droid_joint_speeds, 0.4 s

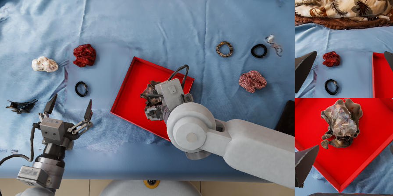R joints -11 52 -49 112 118 -38 71, 420 -46 122, 32 11 -94, 37 -93 2, 98. L joints 100 -71 -30 -129 -12 12 -1, 415 214 224, 95 -15 -27, -16 -99 -1, 98. Camera 293 -7 856, 19 2 -98, 1 -100 -2

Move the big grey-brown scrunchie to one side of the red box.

[0.21, 0.08, -0.24, -0.09, 0.10, 0.14, -0.08, 0.00, 0.00, 0.00, 0.00, 0.00, 0.00, 0.00, 0.00, 0.00]
